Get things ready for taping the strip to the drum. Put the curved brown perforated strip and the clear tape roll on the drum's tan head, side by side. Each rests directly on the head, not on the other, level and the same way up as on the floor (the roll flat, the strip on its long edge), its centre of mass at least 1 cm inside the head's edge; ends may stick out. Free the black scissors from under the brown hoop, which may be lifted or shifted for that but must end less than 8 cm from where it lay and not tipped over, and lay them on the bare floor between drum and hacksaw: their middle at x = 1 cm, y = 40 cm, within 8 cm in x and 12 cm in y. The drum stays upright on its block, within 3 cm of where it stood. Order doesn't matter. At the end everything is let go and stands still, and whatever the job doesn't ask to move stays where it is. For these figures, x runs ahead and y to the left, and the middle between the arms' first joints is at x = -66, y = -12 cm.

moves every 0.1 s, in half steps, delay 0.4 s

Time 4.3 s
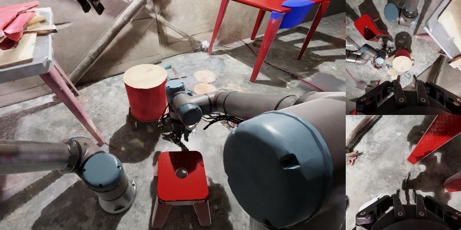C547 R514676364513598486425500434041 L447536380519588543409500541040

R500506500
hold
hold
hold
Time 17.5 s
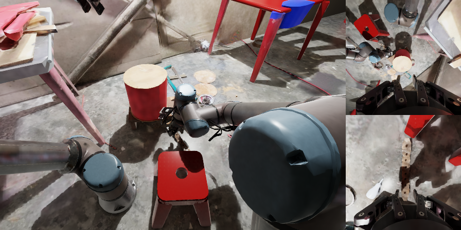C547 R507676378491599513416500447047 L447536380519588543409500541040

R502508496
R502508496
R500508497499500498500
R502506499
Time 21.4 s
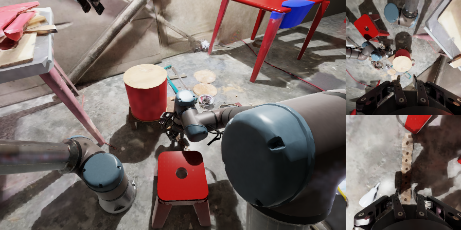C547 R508683378493599512415500447047 L447536380519588543409500541040

R500488503501500502460
R500490503
R498492501500500500462
R498494501500500500474
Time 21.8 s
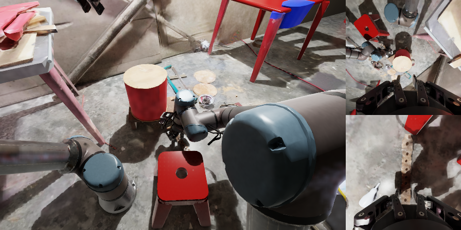C547 R508683377493599511415500447047 L447536380519588543409500541040

R498494501500500500475
R498494501502500499475
R498472501
R498450501
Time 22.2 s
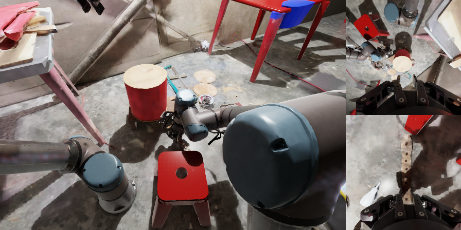C547 R508682378492599512415500447026 L447536380519588543409500541040

R498434501
R498424501
R498438501
R498456501
R498472501
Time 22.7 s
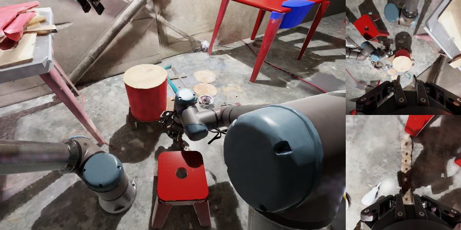C547 R508680377493599512415500447026 L447536380519588543409500541040

R500482503
R500488503
R500492503
R498494501
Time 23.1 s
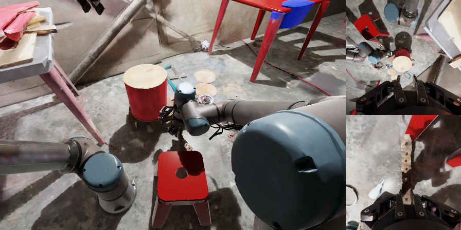C547 R508673377493599512415500447025 L447536380519588543409500541040

R498494501
R498494501
R498494501
R498494501
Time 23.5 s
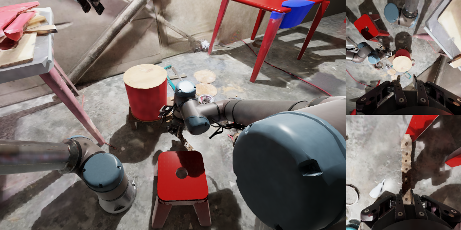C547 R508672377493599512415500447025 L447536380519588543409500541040

R498494501
R498496501
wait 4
R504480499503498500490
R509458499504496499490
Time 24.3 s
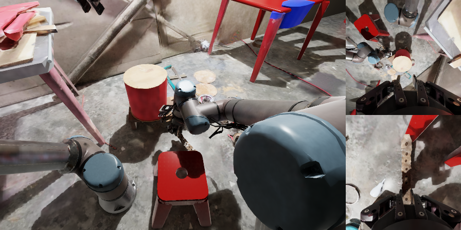C547 R508671378493599512415501447025 L447536380519588543409500541040

R515412497510492497490
R522376493515490494490
R529340492520488490490
R532316489525486490490
R526298491531482488490 L506506508499488498500
R521288492537478486490 L513510515497476500500
R503284498550470481490 L528520532495450496500
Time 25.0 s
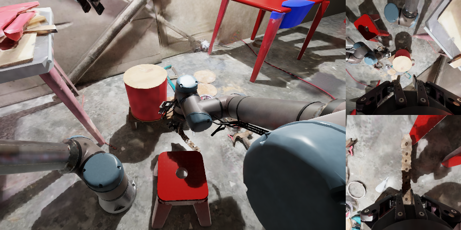C547 R509662377493599516417503445025 L447536380519588543409500541040

R488282504561462475490 L539528543492430496500
R465290510575454470490 L551536557492408496500
R446296517587446466490 L560542565489394495500
R430312519593442464490 L566542570489386495500
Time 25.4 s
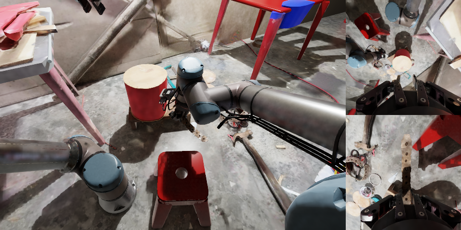C547 R512639377497596528421515440025 L448536381518588543407500537040

R417326521598440461490 L570544572489382495500
R403344526599440460490 L571544574489378495500
R389358531602440460490 L571546574489378495500
R369384544599440460490 L571548574489376495500
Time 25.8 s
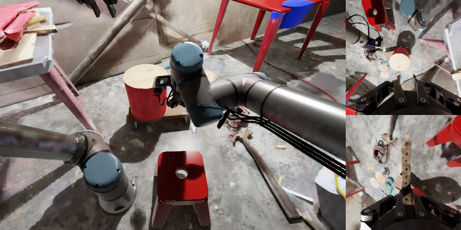C547 R509614378500584554436541435025 L453540387504590543400503503040

R351404557598442461490 L570548572489376495500
R333440570590446464490 L567556568489376495500
R323468583582452467490 L566564563490376493500
R322494585572458472490 L559584554490376493500
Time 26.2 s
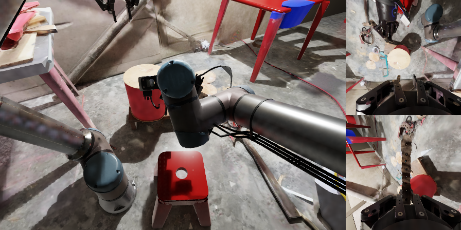C547 R499596382494559580458571444025 L461545395488592537408504460040

R328514586564464476490 L553602545491376491500
R357520572550470481490 L537624527493384490500
R382522559540478483490 L525642511495392489500
R421518538526484488490 L513632501496412491500
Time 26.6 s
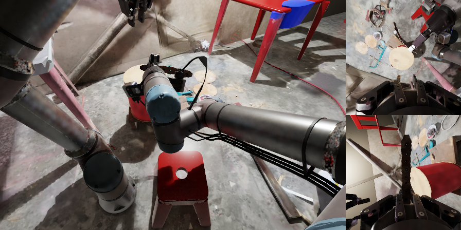C547 R478584391477523595484595473025 L470552404473594520445503416040

R450512524515490494490 L505618494497430492500
R474508512508494497490 L502582493498454494500
R488506507 L501552494499472498500
R492506503 L499528496499486498500
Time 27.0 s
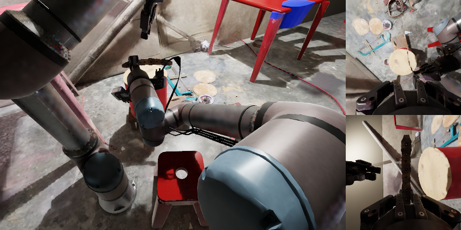C547 R460586400466504594495600494025 L475566408472596504491501400040

R497504502 L499514498500492500500
R498504501 L499506498
R498504501
R498504501
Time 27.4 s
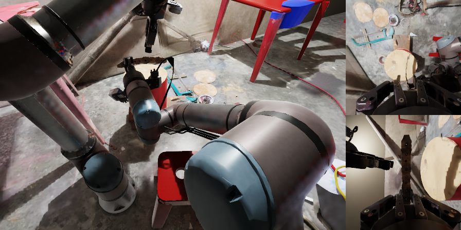C547 R455586402463500593497600499025 L476577407474597496514500401040

R498504501
R500504500
R500504500
hold
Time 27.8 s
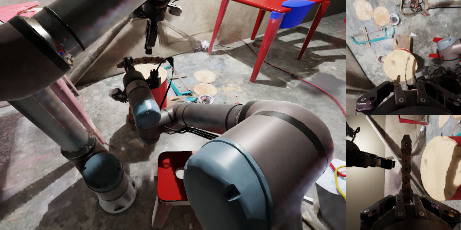C547 R455587402463500593497600499025 L476578407474597496517500401040

hold
R500504500
R500504500
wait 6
L497512500
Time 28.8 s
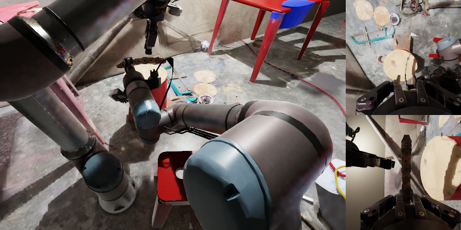C547 R455587402463500593497600499025 L476578407474597496517500401040

L493524500
L487542499
L483554500
L483554500
L483552500
L487538499
L492524499
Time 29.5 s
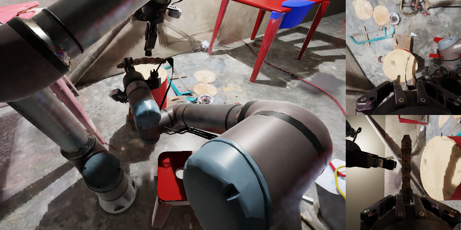C547 R455587402463500593497600499025 L475580407474597496517500401040

L494514499
L497506500
hold
hold
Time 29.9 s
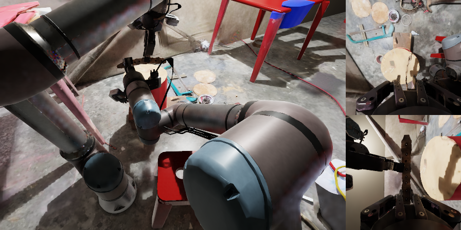C547 R455587402463500593497600499025 L473586407474597496517500401040

hold
hold
L498504501500500500460
L500506500500500500460
